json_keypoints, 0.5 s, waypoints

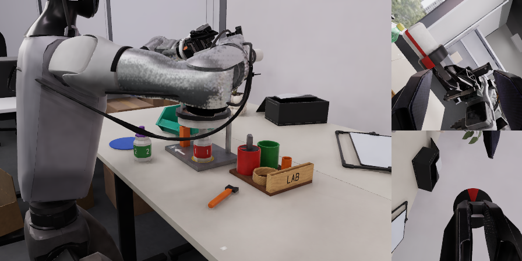R 379 -31 267, 68 72 -14, -9 27 96, 12. L 372 45 294, 29 -95 13, -56 -6 83, 56. Camera -116 -660 327, 49 82 -29, 86 -51 0
{"right": {"points": [297.6, -118.3, 283.3, 380.2, -35.7, 251.6, 377.3, -27.2, 282.1]}, "left": {"points": [338.3, 158.5, 278.3, 351.2, 42.4, 325.0, 393.8, 46.6, 262.5]}}

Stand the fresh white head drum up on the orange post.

{"right": {"points": [303.6, -120.4, 284.0, 377.6, -26.0, 273.6, 368.3, -19.0, 289.9]}, "left": {"points": [338.2, 158.5, 278.3, 351.0, 42.3, 325.3, 394.0, 46.7, 262.0]}}
